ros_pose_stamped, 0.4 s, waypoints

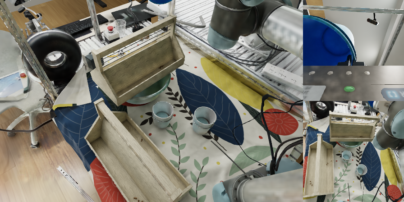R 654 -78 555, 97 -23 -3, 4 6 100, 3. Camera 130 399 705, 47 -40 -79, -63 -77 1
pose: {position: {x: 0.6537, y: -0.0779, z: 0.5548}, orientation: {x: 0.548, y: 0.463, z: 0.415, w: 0.560}}
gripper: {position: 0.0027}

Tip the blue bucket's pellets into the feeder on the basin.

pose: {position: {x: 0.6603, y: -0.1275, z: 0.6087}, orientation: {x: 0.630, y: 0.501, z: 0.291, w: 0.518}}
gripper: {position: 0.0000}
